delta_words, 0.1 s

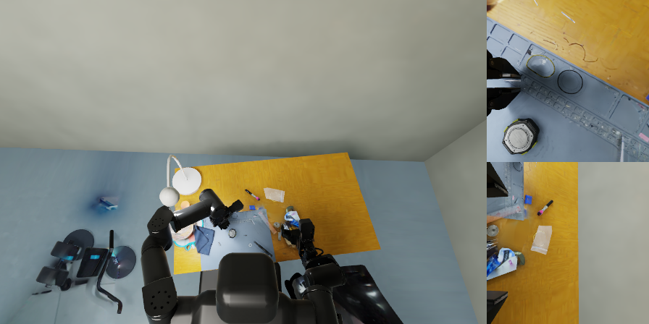R 257 1154 272, -9 62 78, 99 1 11, 107. L -90 1375 310, 1 100 0, 59 -1 -81, 11. Camera 1391, 2 89 45, 100 -2 0

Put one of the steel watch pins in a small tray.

L left 2 down 2 away 2 tipaway 0 open 1
